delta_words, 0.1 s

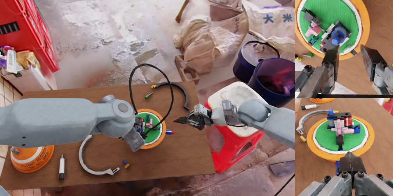R 119 779 333, -87 49 10, 11 -1 99, 0. L -60 752 280, 7 97 25, -79 21 -58, 31. Camera 1381, 0 87 50, 100 0 0

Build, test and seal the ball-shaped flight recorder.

R right 0 L left 1 down 9 near 18 tipaway 1 ccw 8 tipright 3 close 1
